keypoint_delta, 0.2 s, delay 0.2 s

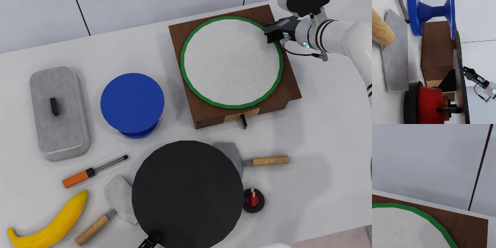R 186 894 539, -35 76 55, 84 0 54, 0. L -63 926 84, 60 10 79, 6 -100 8, 26. Camera 1024, 0 94 33, 100 0 0

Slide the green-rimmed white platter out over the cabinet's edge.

R474503478500501498500501498 L455460498503500499502508496
